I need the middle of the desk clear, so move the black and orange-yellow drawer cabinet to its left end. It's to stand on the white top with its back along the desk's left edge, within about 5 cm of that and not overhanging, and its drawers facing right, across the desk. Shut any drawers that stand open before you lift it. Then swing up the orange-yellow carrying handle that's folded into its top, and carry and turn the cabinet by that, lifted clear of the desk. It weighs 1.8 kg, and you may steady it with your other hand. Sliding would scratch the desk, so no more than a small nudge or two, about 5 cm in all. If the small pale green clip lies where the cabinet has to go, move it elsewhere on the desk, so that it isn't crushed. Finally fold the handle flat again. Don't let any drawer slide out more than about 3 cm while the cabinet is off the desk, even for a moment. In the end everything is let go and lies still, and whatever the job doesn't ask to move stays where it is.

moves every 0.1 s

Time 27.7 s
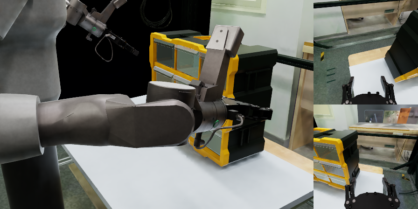C523 R547566400564526572574501433070e426545332 L479571553578559522529497404070e373560484

R496487508495494501470
R492475515491487501470
R492465522489484499480
R494467524488485499500
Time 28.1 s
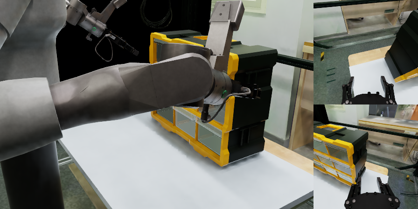C523 R544560404553536577583497444041e433544326 L479571553578559522529497404070e373560484

R495467530489484499500
R497469532489484499500
R498471536489484499500
R498473539489484499500
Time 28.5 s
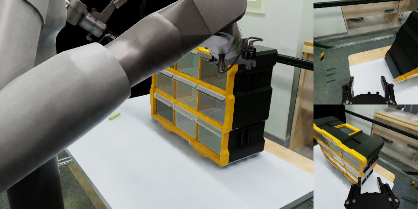C523 R542548418533551580594490467041e461540319 L479571553578559522529497404070e373560484

R500476542488484499500
R502479544488484499500
R504480546488484498500
R506482546488485498500
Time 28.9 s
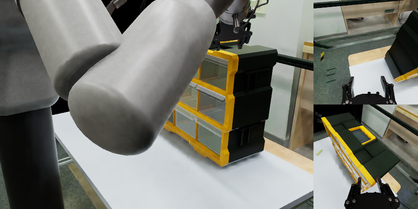C523 R541542436515564575599488490041e492529323 L479571553578559522529497404070e373560484

R507483548488485498500
R508484553488484498500e565470555
R509485558487484497500e561468566
R510486562486483497500e555462574
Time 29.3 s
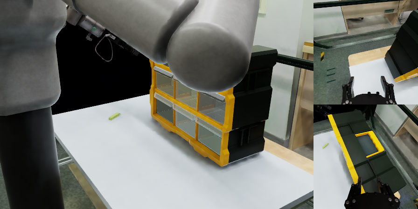C523 R542540451503574567599488508041e512521338 L479571553578559522529497404070e373560484

R510488563486483497500e546457577
R510490559487484496500
R509495553487485497500
R508500551488486498500
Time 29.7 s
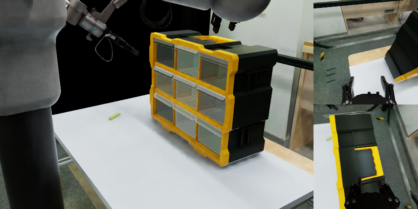C523 R546539476490587549592490537041e525504371 L479571553578559522529497404070e373560484

R508503549488487497500e500456574
R507505547487487497500e489447577
R507501527492493497500
R507497508497499497500
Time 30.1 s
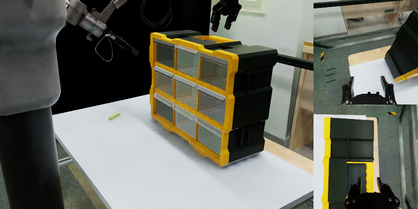C523 R547540490486592536586493551041e523490394 L479571553578559522529497404070e373560484

R504499499
hold
hold
hold
hold
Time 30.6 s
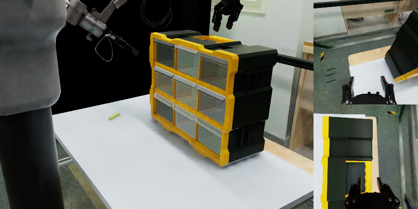C523 R548540490487592536586493550041e523489394 L479571553578559522529497404070e372559485

L498505496502508502464
L496510491504515503464
L493515490505518505475
L494516489505518505493
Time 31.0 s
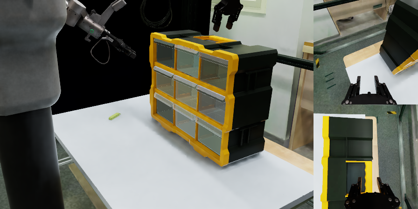C523 R548540490487592536586493551041e523489394 L478574549579561509509503400035e366555491

L494515490505518505500
L494515490504519505500
L493514491505519505500
L494514491505518505500
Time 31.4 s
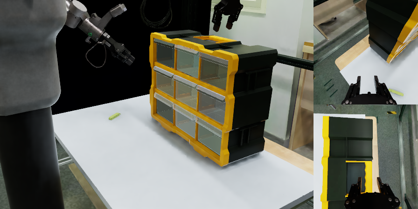C523 R548540490487592536586493551041e523489394 L476578545576565494484509402035e361550499

L494513490505518505500
L495513491505518505500
L495513492505518505500e496477528
L495513491505518505500e496474530
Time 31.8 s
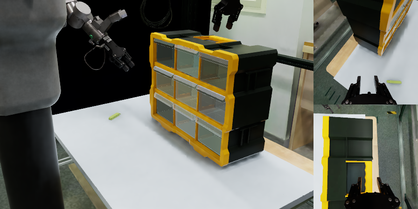C523 R548540490487592536586493551041e523489394 L474583540569570479459514410035e360543508

L493514492506518505500
L494514490505519505500
L495513491505519504500e507480523
L495511492505518504500e508478523
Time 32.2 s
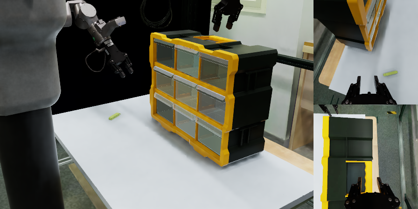C523 R548540490487592536586493551041e523489394 L472589535555576466433517428035e362535518

L493513493506518505500
L495513491505518505500
L496511491505518504500e516490515
L497511490505518504500e516488515
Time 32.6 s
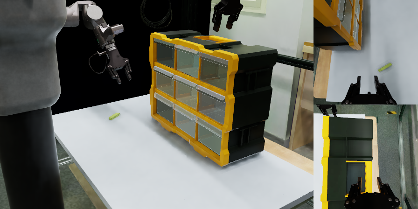C523 R548540490487592536586493551041e523489394 L469594531540582460415517449035e368531524

L495512492505519504500
L495512491505519504500
L497511491505518504500e518495509
L497510490505518504500e518490511
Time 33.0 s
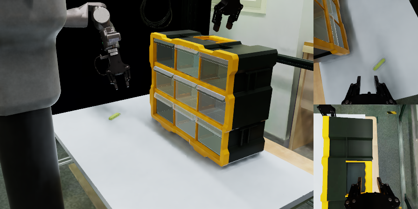C523 R548540490487592536586493551041e523489394 L467599527524587457404514475035e375529528

L495511492505519504500
L495511492505519504500
L496511491505518504500
L495511491505519505500
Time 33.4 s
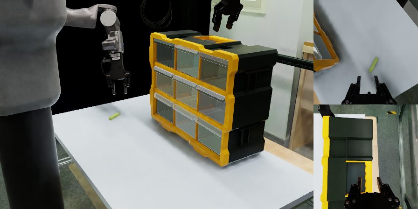C523 R548540490487592536586493551041e523489394 L465604523507591459400509502035e382526531

L495512491505519505500
L496511492506519504500
L496511491506519504500
L495511490505519504500
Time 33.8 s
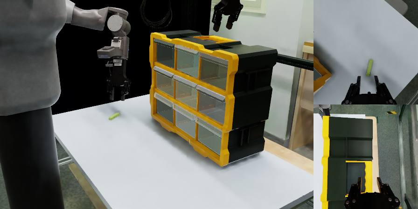C523 R548540490487592536586493551041e523489394 L462609519492594466404502530035e390522534

L497507495503511503500
L499502499501503501500
hold
hold
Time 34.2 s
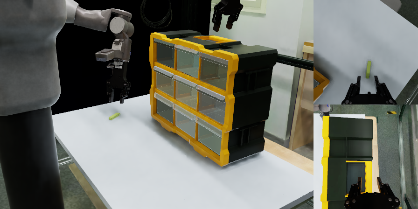C523 R548540490487592536586493551041e523489394 L462610518488594468406500535035e393522534

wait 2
R501509500 L499511499500504500500
R503518500 L497523499500507500500
R502520499 L495527496500507501500
R501516499e500498499 L494525495500506501500e512499500
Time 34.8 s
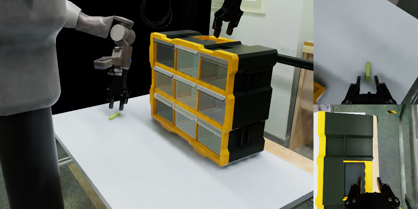C523 R548545490486592536586493551041e523491394 L461618518486594469410501543035e396524533

R500510500e500493499 L496520495499506500500e512494502
R504506497 L495515499500505501500
R503504498500501500460 L497510499501503501500
R502504499500501500460 L498507498
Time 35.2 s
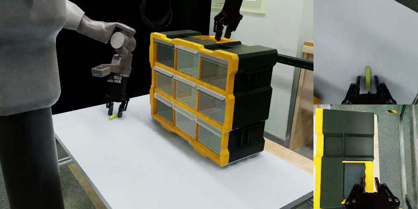C523 R548547490487592536586493551028e523490394 L460622517484594470412500548035e399523533

R501504499500500500472 L499504498500501500465e505495502
R501504499500500500478e500495499 L499503499500501500465e505494502
R501504499500500500478e500495499 L499501503501501501478
R501504499499500500478 L500500502500500500490
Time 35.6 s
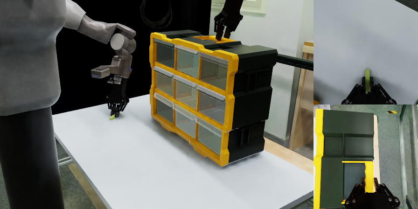C523 R548547490486592536586493551023e523488393 L460624516484594470413500549010e400521533

R501504499 L500500501500500500490
R501503499 L499500501500500500490
R500503499
R500504499
R501499499503501492490
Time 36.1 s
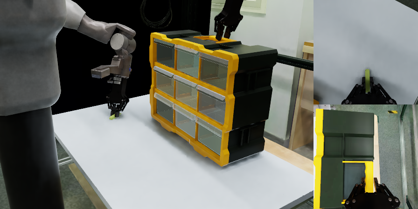C523 R549547490488592536586492550023e523488392 L460624516484594470413500549011e400521534

R501494499506501485490
R500489498508499482490 L498492494500497500490
R499487498509499483490 L497484489500493500490
R499488497508500485490 L495482479500490500490e485483508
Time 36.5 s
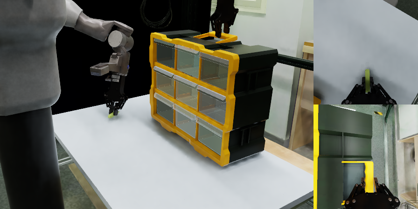C523 R548544490507589545582470549024e526489382 L459621514485594469410500545011e397520534

R498489497507501486490 L493483472500488500490e484482508
R499492497506501489490 L492487474500491500490
R498492497506500489490 L492493472500492500490
R498492497506501488490 L491497467500490500490
